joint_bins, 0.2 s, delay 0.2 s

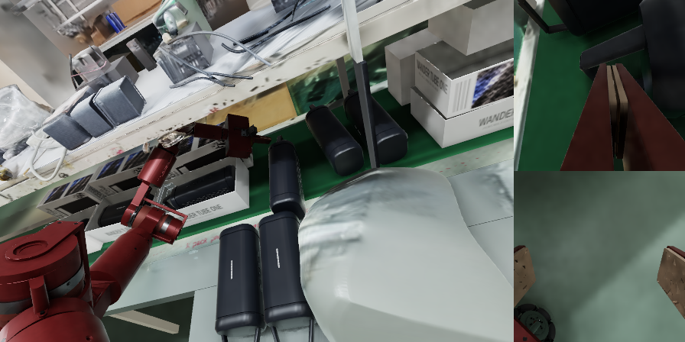R joints 119 -75 -87 -78 19 53 -9, 447 -409 -231, 36 0 -93, 1 -100 0, 74. L joints 7 43 -68 -58 -83 68 72, 713 620 124, 59 -43 -68, -75 -59 -28, 0. Base. Head 46 56. Camera 341 46 628, 33 68 -66, 59 -69 -42

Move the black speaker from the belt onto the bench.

128 128 128 128 128 128 128 255 110 136 142 148 134 142 118 0 128 128 128 128 128
